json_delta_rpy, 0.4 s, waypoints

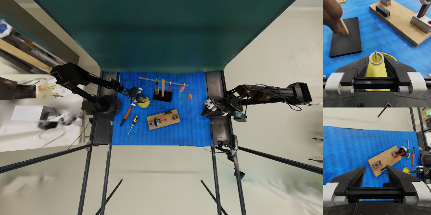R -96 -254 269, -48 54 -69, 19 84 51, 44. L 53 152 52, -29 -82 -50, -94 35 -2, 29. Camera -158 7 802, 20 0 -98, 1 -100 0

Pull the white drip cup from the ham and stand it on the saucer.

{"right": {"position": {"x": 0.0, "y": 0.0, "z": 0.1}, "grip": 0.73}, "left": {"position": {"x": -5.2, "y": 6.6, "z": -3.8}, "rotation": {"roll": 1.0, "pitch": 0.3, "yaw": -0.3}, "grip": 0.27}}
